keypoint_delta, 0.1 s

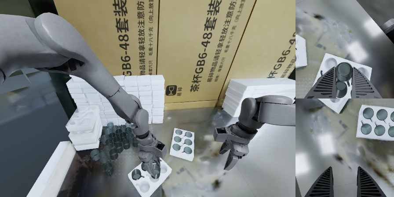R 387 595 335, 0 100 1, 22 -1 98, 74. L 38 649 318, 24 96 -14, -55 2 -84, 49. Base. Camera 778, 0 55 84, 100 0 0

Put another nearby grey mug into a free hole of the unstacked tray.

R500500500501500504499500495 L497499496498500501496502491
